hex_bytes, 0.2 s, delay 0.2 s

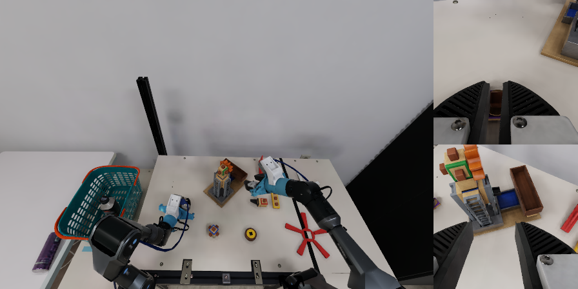R 164 616 404, -45 67 59, 84 8 54, 47. L -135 822 416, 24 49 84, 96 0 -27, 13. Camera 853, 2 71 70, 100 -3 0

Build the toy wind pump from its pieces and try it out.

8008008008008008007FD80280E801800800800FFF
